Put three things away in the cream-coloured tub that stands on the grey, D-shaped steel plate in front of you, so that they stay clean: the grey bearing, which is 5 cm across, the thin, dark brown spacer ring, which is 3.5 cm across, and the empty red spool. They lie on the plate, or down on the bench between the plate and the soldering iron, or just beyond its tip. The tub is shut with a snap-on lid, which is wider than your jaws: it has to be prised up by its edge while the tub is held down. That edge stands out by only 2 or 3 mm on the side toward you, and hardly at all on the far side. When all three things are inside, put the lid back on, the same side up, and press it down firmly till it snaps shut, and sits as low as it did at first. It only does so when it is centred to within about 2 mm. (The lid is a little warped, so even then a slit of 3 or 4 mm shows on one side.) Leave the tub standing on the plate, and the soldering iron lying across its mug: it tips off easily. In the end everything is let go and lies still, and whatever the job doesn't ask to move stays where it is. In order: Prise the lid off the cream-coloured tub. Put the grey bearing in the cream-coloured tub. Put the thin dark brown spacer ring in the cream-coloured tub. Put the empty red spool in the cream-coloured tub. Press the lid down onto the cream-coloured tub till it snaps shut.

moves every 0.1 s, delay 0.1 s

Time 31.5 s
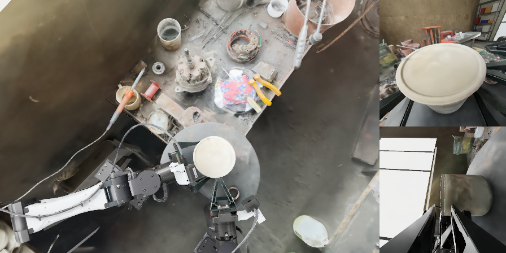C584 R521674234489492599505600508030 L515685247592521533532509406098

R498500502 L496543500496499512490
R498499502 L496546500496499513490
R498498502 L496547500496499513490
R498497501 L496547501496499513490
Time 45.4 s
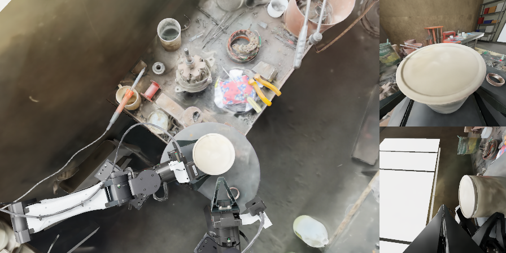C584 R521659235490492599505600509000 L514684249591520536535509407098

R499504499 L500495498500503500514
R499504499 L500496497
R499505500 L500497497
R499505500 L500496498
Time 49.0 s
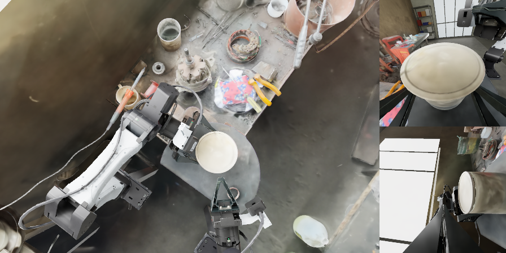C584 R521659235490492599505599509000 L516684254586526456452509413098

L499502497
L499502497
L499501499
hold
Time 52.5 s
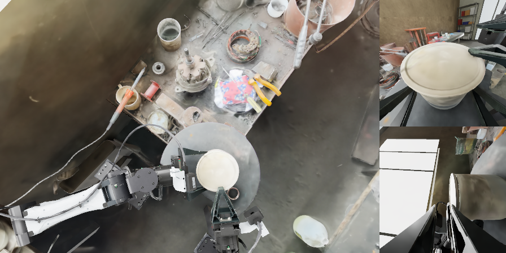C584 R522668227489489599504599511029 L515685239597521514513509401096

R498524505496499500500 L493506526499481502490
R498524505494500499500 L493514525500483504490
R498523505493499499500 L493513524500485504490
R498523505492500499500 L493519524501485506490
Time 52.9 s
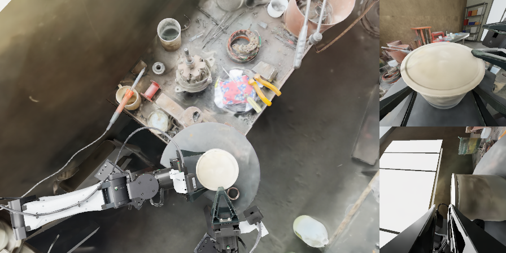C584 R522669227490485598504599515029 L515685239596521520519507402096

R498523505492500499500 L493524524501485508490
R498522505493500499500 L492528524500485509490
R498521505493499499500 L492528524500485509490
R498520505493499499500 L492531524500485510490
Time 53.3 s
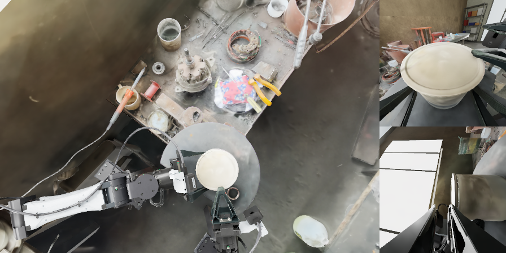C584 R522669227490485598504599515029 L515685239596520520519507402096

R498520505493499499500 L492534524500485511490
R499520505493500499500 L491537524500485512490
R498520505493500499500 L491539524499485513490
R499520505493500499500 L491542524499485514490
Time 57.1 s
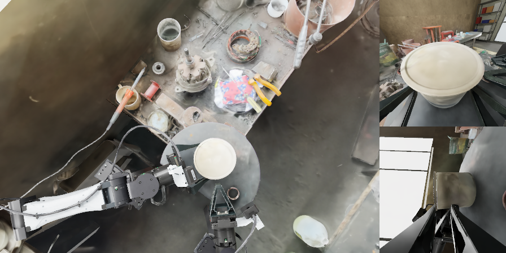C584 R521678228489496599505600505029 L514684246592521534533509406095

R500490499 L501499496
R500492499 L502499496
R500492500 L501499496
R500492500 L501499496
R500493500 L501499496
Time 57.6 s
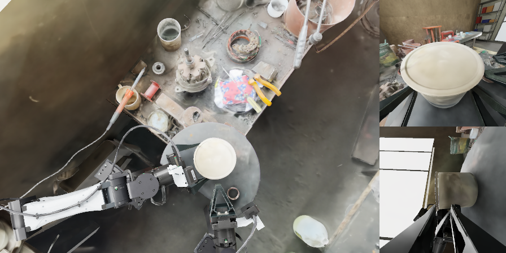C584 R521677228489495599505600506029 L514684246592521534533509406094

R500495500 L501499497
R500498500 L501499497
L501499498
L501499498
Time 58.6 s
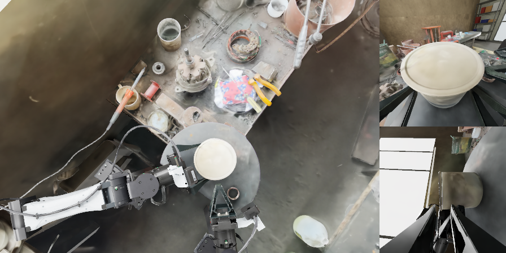C584 R521675228489494599504600507029 L514684245592521533532510406094

hold
L500499499499500499514
L501499499
L497498494499504499500
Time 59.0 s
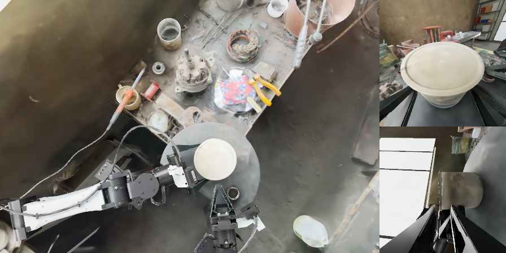C584 R521675228489494599504600507029 L514684245592521533532510406096

L494499490499507500500
L492502484500515501500
L491502481500521501500
L492502484501526501500
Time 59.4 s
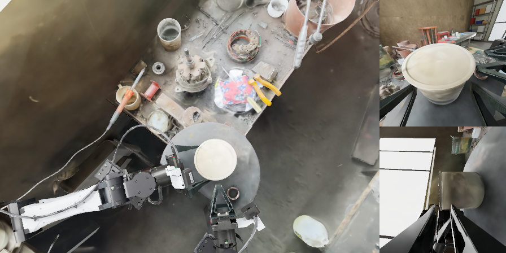C584 R521675228489494599504600507029 L512683243594521526525509403097

L493502486502530500500
L495502491503531501500
L497503492503532501500
L499501494504531500500
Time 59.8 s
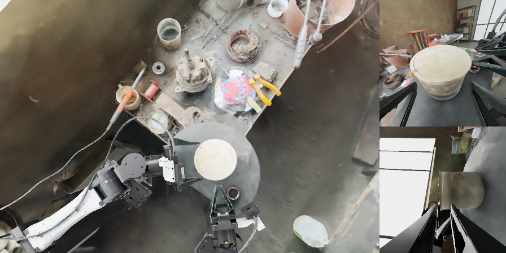C584 R521675228489494599504600507029 L509682246598520507505511401097

L499500496505530499500
L499499499506528499500
L500499502506526499500
L502500502504522499500
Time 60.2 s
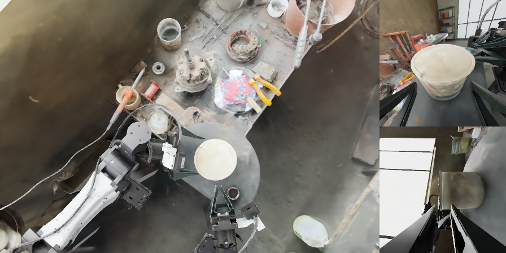C584 R521675228489494599504600507029 L510683249596523483480511403097

L504501503503518499500
L506501500501513499500
L507502499499509500500
L507504496497504502500
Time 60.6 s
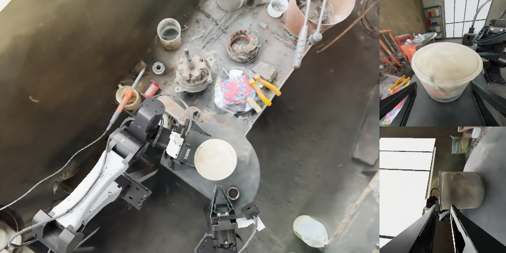C584 R521675228489494599504600507029 L512683251591525467464509407097

L507505495495502503500
L508505494496501502500
L508505496497500502500
L504507497497499503500
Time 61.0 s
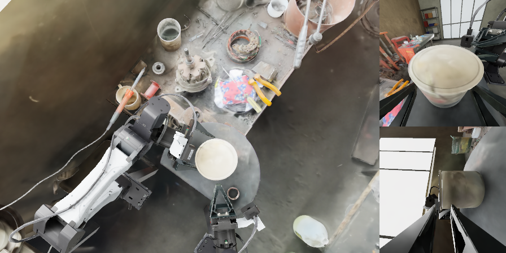C584 R521675228489494599504600507029 L515682250590524463460511409097

L501509498496499503500
L500510499497499503495
L500510499496499503495
L500510499496499504500
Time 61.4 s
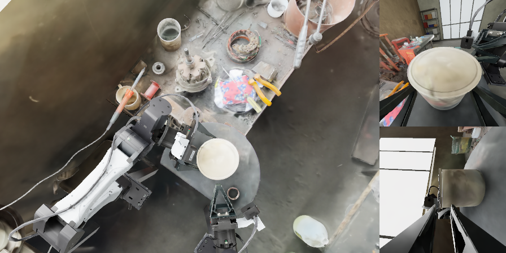C584 R521675228489493599504600507029 L516682250590524463460512409095

L500511499496499504500
L500510499496499504500
L500510499496499504500
L500510499496499503489
L500510499497499503489
L499510499497499503490
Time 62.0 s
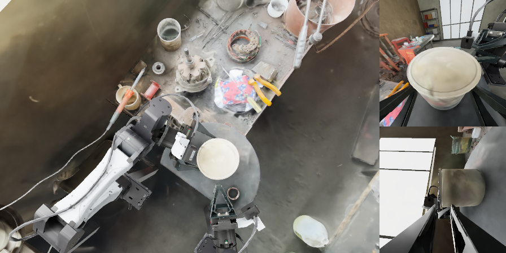C584 R521675228489493599504600507029 L516682250590523463460512409094

L499510499497499503490
L499509499497499503490
L499509499497499503490
L499509499497499503490
L499512501494494506490
L498515503491489508490
L498515504491482507490
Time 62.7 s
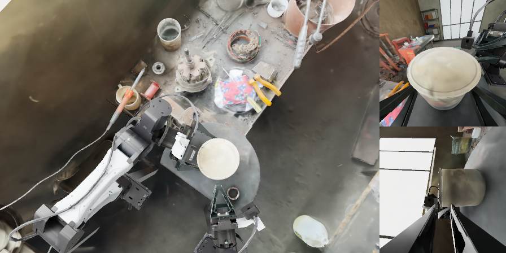C584 R521675228489493599504600507029 L516682250590523464461512409094

L497516506490477507490
L495516508491473506490
L495516511492470505490
L494515513493468504490
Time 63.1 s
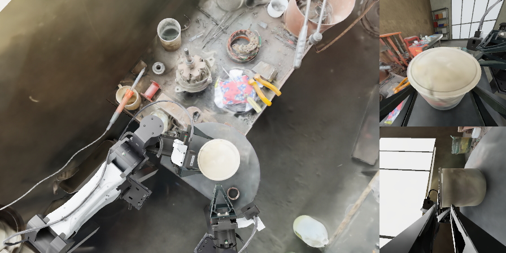C584 R521675228489493599504600507029 L516682248595522480477512403094

L494515515494467503490
L493513516495467502490
L493510517496468501490
L492510515496469501490
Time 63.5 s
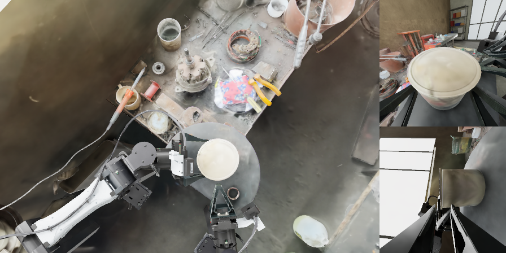C584 R521675228489493599504600507029 L515682247598520504502512401094

L491509513497471501490
L492509511497475501490
L493509509497479501490
L493509509497484501490
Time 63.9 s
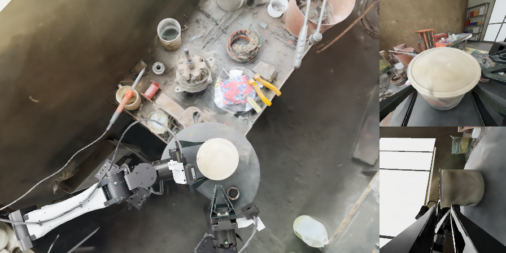C584 R521675228489493599504600507029 L515682246595519524522511403094

L494509508498489501490
L495509505498493501490
L496509502498495502490
L497509499498497502490
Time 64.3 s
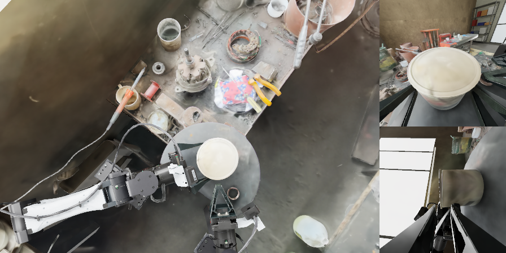C584 R521675228489493599504600507029 L515682246593518531529510405094

L497509500498498502490
L497509500
L497509500
L497509500
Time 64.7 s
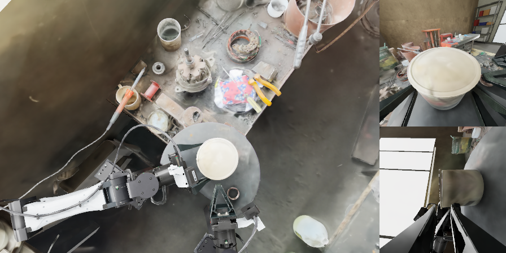C584 R521675228489493599504600507029 L515682246593518533531510406094

L497509500
L497509500
L498508500
L498507501
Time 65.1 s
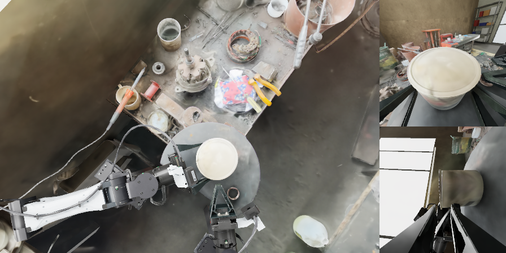C584 R521675228489493599504600507029 L515682246593518533531510406094

L499507501
L499507500499500501514
L499507500499500501505
L499507501
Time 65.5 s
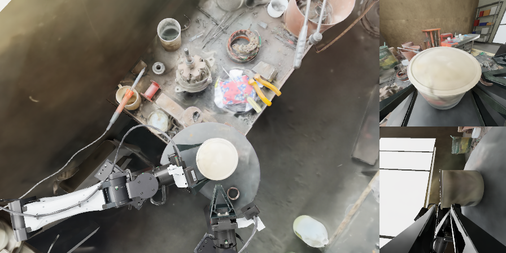C584 R521675228489493599504600507029 L514685246592521532531508405096

L501485501503500496500
L502480500504501495500
L502481500504501495500
L503482501503500496500
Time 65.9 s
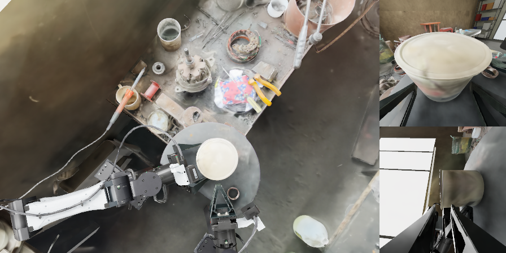C584 R521675228489493599504600507029 L514689245591524532531507405097

L504484501503500497500
L505487502502500498500
L505492503
L504495502502500500495
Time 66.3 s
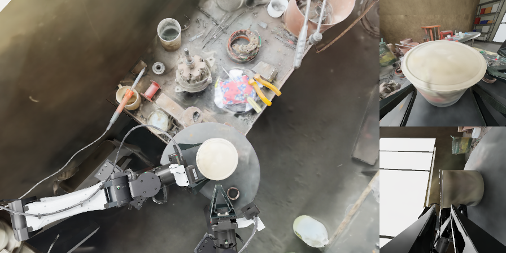C584 R521675228489493599504600507029 L515686246592522532532507405097

L503494501502500499495
L502493500
L502494500
L501493501
L501494501
R501500501 L501494501501501499489
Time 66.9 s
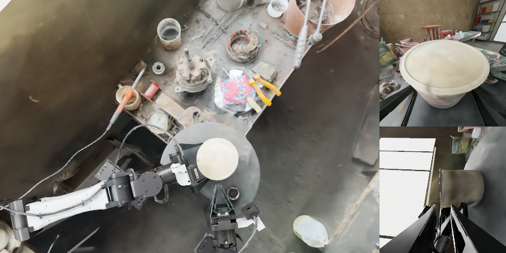C584 R521675228489493599504600507029 L515686246592522533532508406095

R502500502 L501494500501501499489
R502499503 L501494500501501499490
R500498503 L500495500
R499499504 L499505500500500501490
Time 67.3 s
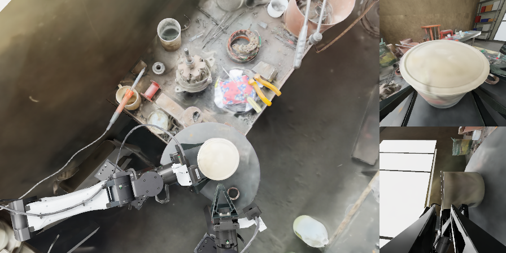C584 R522675229490492599504600508029 L516686246592522533531509405094

R499499505 L498515501499499504490
R499500503 L498515501498499504490
R498500502 L498521501498499506490
R497499501 L497526500498500507490
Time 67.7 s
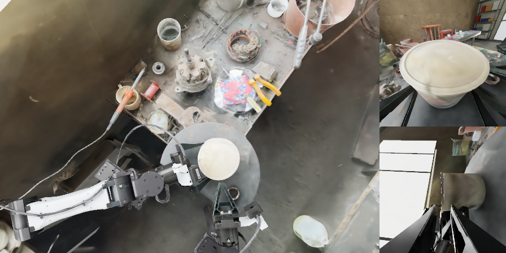C584 R523675230491493599504600508029 L516686246592523533531509405094

R497499501 L496529500497500507490
R497500501 L496528500497499507490
R497500501 L495531501497499508490
R498500501 L495534501497499509490
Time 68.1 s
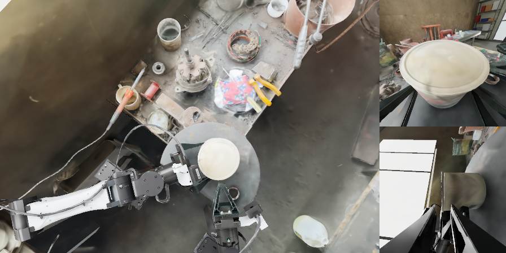C584 R523675230490493599504600508029 L516686246592523533531509405094

L495536500497499509490
L494539501497499510490
L494542500497499511490
L494543500496499511490
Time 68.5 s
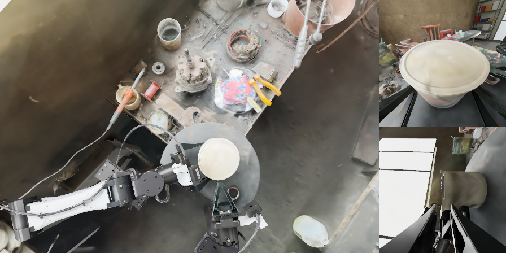C584 R522674230489493599504600508029 L516686246592522533531509405094

L494543500496499511490
L494543500496499511490
L494543500497499512490
L494543500497499512490
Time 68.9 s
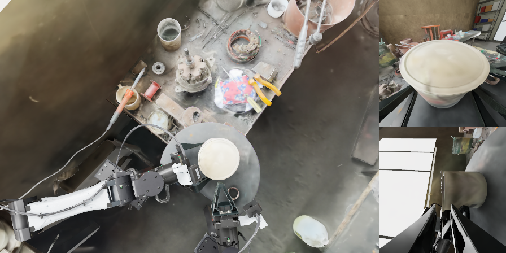C584 R522674230489493599504600508029 L516686246592522533531509405094

L494542500497499512490
L494542500497500512490
L494541500497500511490
L494541500497500511490
L494539500497499511490
L494539499497499511490
L494539500498499511490
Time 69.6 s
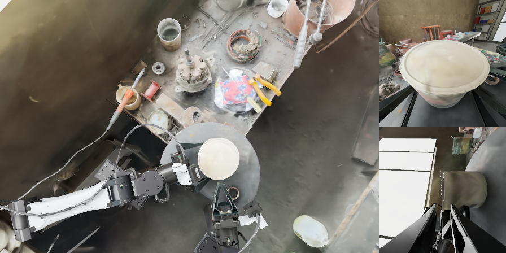C584 R522674230489493599504600508029 L516686246592521532531508405094

R500500502501500499500 L494539500498499511490
R500500505 L494539500497499512490
R500503507500500498500 L494539499497499512490
R499505507499500497500 L494539500497499512490
R499503506500500496500 L494538500498499512490
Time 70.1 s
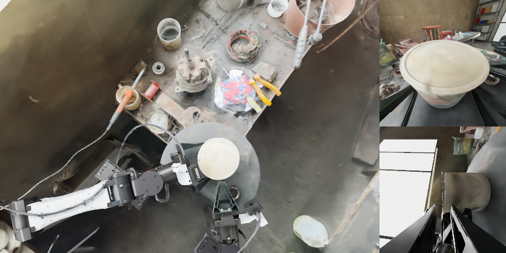C584 R523674232489491599504600509029 L516686246592521532531508405094

R499502506501500496500 L494538500497499512490
R499501504501500497500 L495539499497499512490
R499502502 L494538500498499511490
R499502501 L495539499498500512490
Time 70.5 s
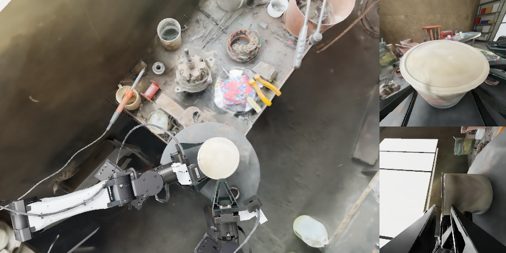C584 R523674233489490599505599510029 L516686247592521533532508406094

R499502501 L495539498498500512490
R499502501 L495539498498500512490
R499502501 L495539499498500512490
R499502500 L495539499498500512490
R499502500 L495539498498500512490
